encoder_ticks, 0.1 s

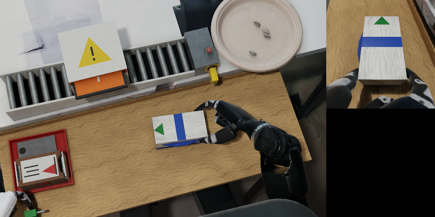R joints -22 -1 -5 1 -52 23 49, 441 -64 -12, 1 76 -64, 100 -2 -1, 62, tips -18 72 179, -18 150 188, -23 86 125, -40 84 125, -57 84 117. L joints 0 52 -7 -6 18 -3 -33, 306 333 -20, -8 -64 -77, 100 -6 -5, 15, tips 21 101 168, 22 143 173, 26 105 118, 46 107 114, 62 108 107. Camera 123 74 1121, 31 -5 -95, -17 -99 0
1800,2033,1987,2057,1454,2305,2601,62,-18,72,179,-18,150,188,-23,86,125,-40,84,125,-57,84,117,2046,2644,1974,1977,2247,2016,1676,15,21,101,168,22,143,173,26,105,118,46,107,114,62,108,107

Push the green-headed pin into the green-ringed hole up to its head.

1802,2031,1988,2060,1457,2298,2603,17,-18,72,179,-18,150,188,-23,86,125,-40,84,125,-57,84,117,2020,2623,1949,1921,2268,2099,1646,0,21,100,168,22,143,173,26,105,118,46,107,114,62,108,107
